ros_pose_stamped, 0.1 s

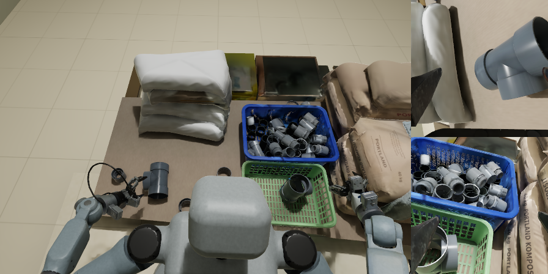R 326 -521 382, 87 0 -50, 15 -95 26, 101. L 302 350 218, 60 -51 -61, -60 23 -77, 101. Camera -91 39 1337, 52 2 -85, 4 -100 0
right_pose: {position: {x: 0.3265, y: -0.5212, z: 0.3819}, orientation: {x: 0.856, y: 0.132, z: 0.495, w: 0.076}}
right_gripper: {position: 0.1014}
left_pose: {position: {x: 0.3023, y: 0.3498, z: 0.2183}, orientation: {x: -0.463, y: 0.770, z: -0.415, w: 0.142}}
left_gripper: {position: 0.1014}

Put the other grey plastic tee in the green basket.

right_pose: {position: {x: 0.3265, y: -0.5213, z: 0.3820}, orientation: {x: 0.856, y: 0.132, z: 0.495, w: 0.076}}
left_pose: {position: {x: 0.2827, y: 0.3414, z: 0.1792}, orientation: {x: -0.393, y: 0.769, z: -0.468, w: 0.190}}
